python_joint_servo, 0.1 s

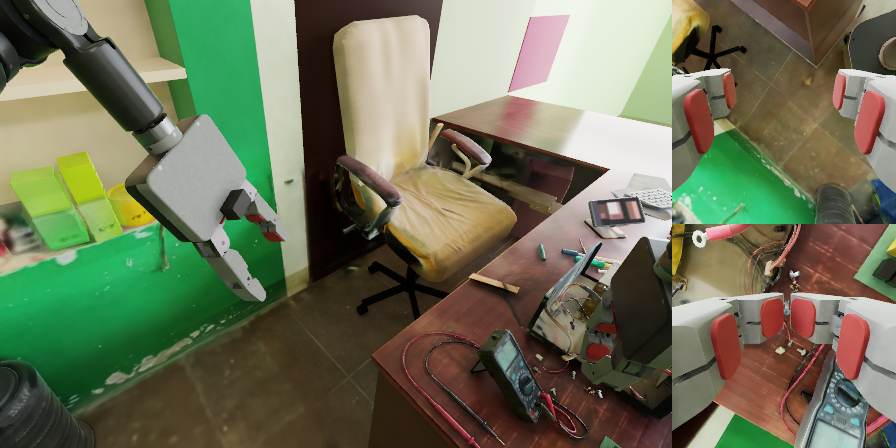R joints -30 57 -141 116 63 -124 -1, 394 -456 70, 13 -14 -98, -89 42 -17, 8. L joints -57 100 107 -48 -38 -93 -72, 501 125 216, 18 -33 -93, -93 24 -27, 106. Torso joints 35. Base. Camera 73 2 607, 82 0 -58, 0 -100 0
right.servo_j([-0.523, 0.998, -2.462, 2.033, 1.106, -2.157, -0.012])
right.gripper.move(0.008)
left.servo_j([-0.998, 1.749, 1.864, -0.830, -0.667, -1.619, -1.265])
left.gripper.move(0.106)
torso.move(0.035)
base.move(0.000, 0.000, 0.000)

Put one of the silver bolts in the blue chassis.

right.servo_j([-0.521, 1.001, -2.464, 2.026, 1.098, -2.157, -0.011])
